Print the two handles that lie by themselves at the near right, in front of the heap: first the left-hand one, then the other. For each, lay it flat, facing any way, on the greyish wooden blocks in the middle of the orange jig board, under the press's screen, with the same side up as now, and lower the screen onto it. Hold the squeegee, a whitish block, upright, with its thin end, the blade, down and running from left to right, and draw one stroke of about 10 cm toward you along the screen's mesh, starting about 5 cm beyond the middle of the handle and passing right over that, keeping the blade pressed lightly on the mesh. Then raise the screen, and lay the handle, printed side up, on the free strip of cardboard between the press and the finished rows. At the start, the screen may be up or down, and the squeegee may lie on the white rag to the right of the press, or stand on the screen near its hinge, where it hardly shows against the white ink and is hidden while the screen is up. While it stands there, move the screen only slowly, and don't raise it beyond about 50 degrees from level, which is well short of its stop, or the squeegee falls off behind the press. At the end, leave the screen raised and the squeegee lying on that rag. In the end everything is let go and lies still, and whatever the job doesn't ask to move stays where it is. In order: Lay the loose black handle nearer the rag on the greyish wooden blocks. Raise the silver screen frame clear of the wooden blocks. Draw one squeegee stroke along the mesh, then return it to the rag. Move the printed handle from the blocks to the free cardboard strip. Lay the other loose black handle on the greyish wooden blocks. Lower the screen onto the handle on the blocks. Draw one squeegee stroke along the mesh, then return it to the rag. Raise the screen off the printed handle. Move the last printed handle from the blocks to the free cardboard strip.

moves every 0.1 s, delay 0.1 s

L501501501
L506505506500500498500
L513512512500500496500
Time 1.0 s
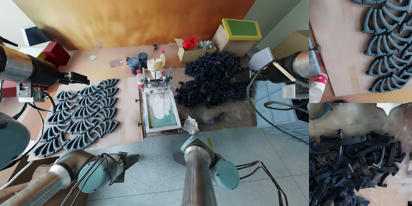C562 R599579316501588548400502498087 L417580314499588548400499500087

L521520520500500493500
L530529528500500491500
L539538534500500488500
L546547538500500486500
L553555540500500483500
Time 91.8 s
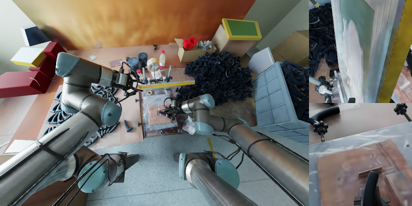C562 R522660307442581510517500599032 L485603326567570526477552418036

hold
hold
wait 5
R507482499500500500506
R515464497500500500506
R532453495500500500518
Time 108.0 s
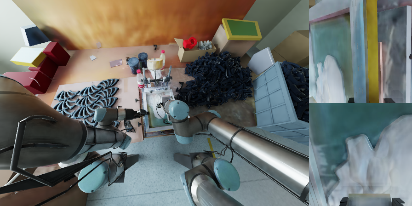C562 R522650323494585553401500489055 L489659306579557523442581495036

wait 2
R501502500
R501503499
R501505499
R501505499
R500506500
R500505500
R500504500
R500504500
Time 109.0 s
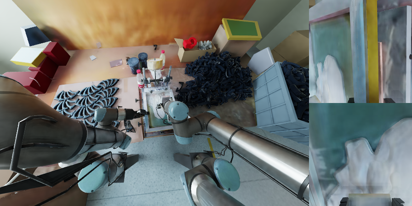C562 R522651322494585553401500489055 L489659306579557523442581495036

R500504500
R500504500
R500504500
R500504500
R500504500
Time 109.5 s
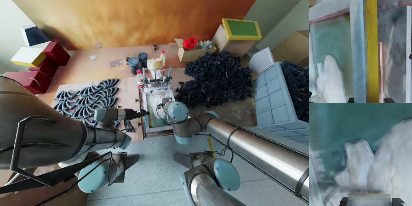C562 R522653322494585553401500489055 L489659306579557523442581495036

R500504499
R500504499
R500504499
R500504500
R500503500
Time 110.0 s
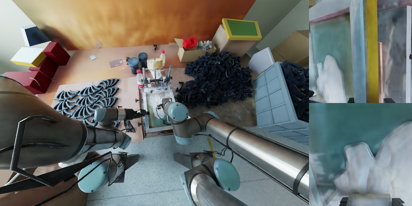C562 R522654322494585553401500489055 L489659306579557523442581495036

R500502500
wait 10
R501501496
R501501494
R502501489
R502501484
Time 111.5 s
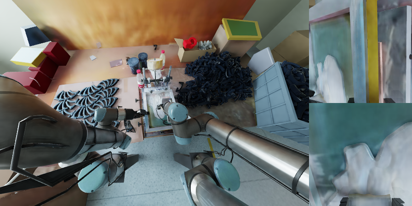C562 R522654322494585553401500489055 L489659306579557523442581495036

R502501481
R503501479
R503500478
R503500477
R503500477
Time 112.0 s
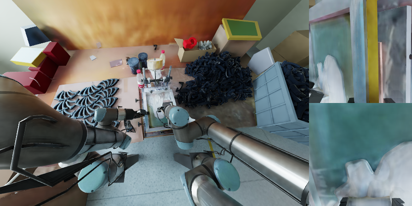C562 R522654317494585553401500489055 L489659306579557523442581495036

R502500477
R502500477
R502500478
R503500478
R503500478
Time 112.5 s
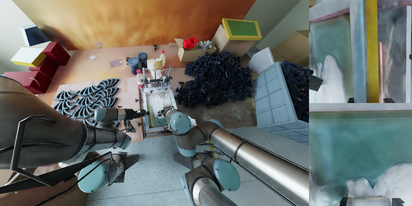C562 R523654309494585553401500489055 L489659306579557523442581495036

R503500477
R503500477
R503500477
R503500477
R503500478
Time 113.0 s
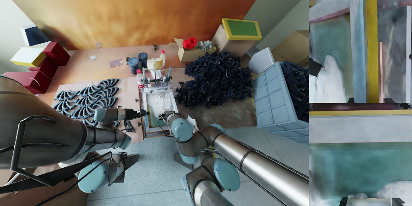C562 R524654303494585553401500489055 L489659306579557523442581495036

R503500478
R502500478
R502500477
R502489483
R501478488
